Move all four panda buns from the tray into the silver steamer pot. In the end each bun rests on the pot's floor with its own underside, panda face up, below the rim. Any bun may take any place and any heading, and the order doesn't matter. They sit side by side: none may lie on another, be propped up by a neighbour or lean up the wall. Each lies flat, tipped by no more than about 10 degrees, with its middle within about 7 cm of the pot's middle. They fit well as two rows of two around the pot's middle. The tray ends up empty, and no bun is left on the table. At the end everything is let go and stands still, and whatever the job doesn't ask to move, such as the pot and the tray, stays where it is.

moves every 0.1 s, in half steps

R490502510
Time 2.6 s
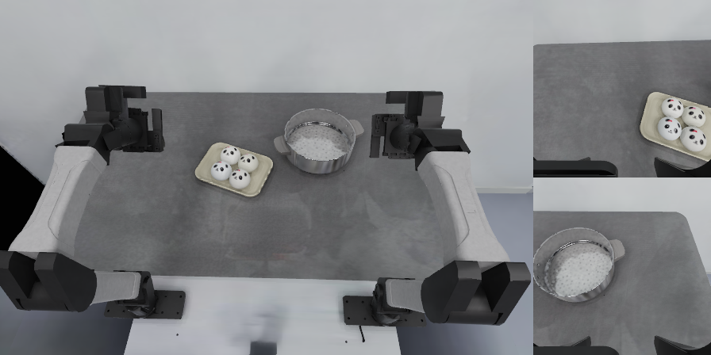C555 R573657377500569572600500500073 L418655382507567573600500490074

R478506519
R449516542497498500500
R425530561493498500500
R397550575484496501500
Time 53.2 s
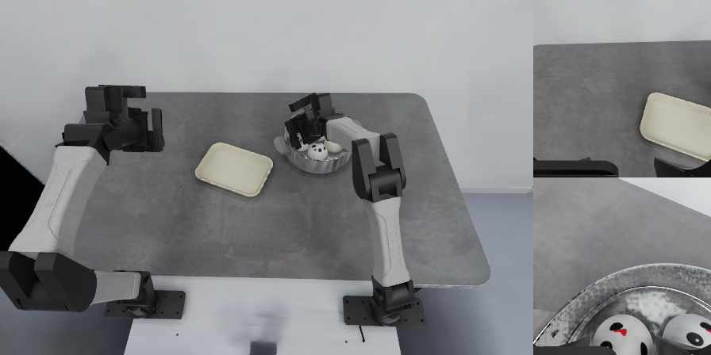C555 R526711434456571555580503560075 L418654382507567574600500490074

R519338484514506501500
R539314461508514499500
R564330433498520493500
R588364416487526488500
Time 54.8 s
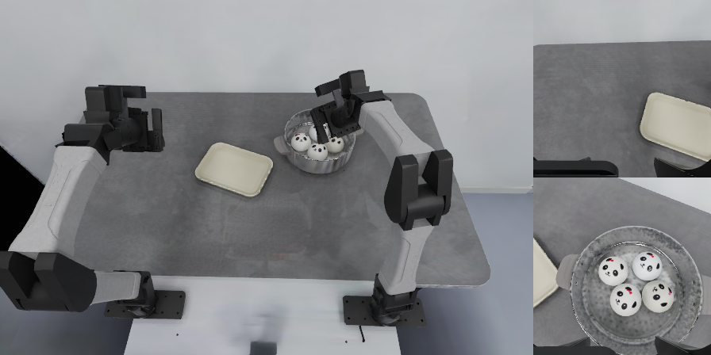C555 R544681410469581550588504548075 L418654382507567574600500490074

R505496496
R502502497
R500504497
R500504497
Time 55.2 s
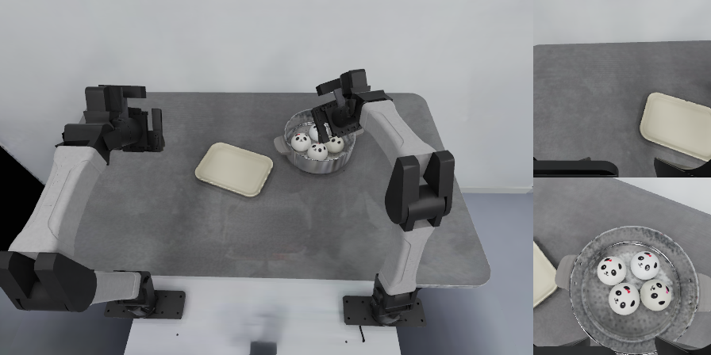C555 R545680409470581551588503547075 L418654382507567574600500490074

R500504497
hold
hold
hold
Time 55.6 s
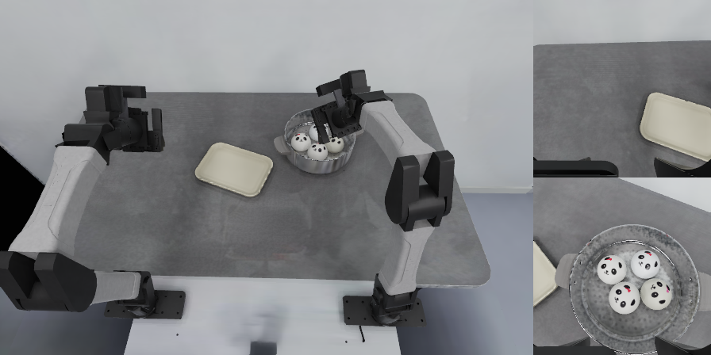C555 R545681409470581550588503547075 L418654382507567574600500490074

hold
hold
hold
hold
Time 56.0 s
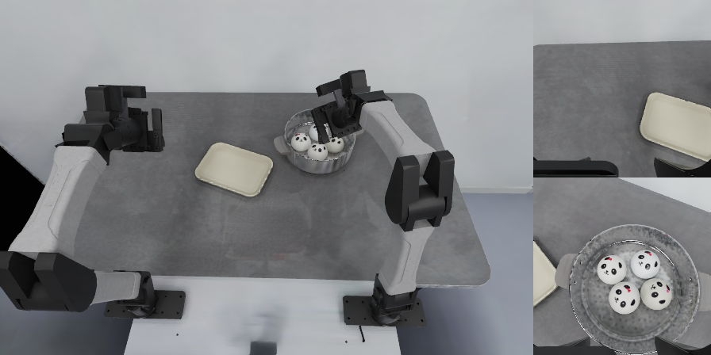C555 R545681409470581550588503547075 L418654382507567574600500490074

hold
hold
hold
hold
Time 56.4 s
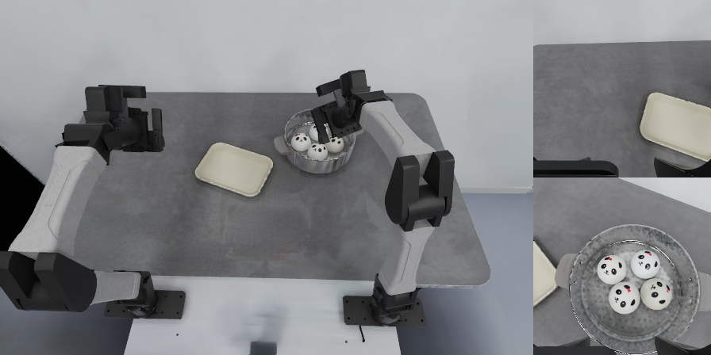C555 R545681409470581550588503547075 L418654382507567574600500490074

hold
hold
hold
hold
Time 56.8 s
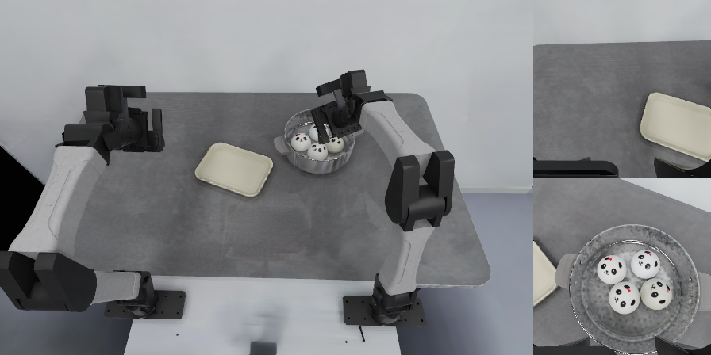C555 R545681409470581550588503547075 L418654382507567574600500490074

done
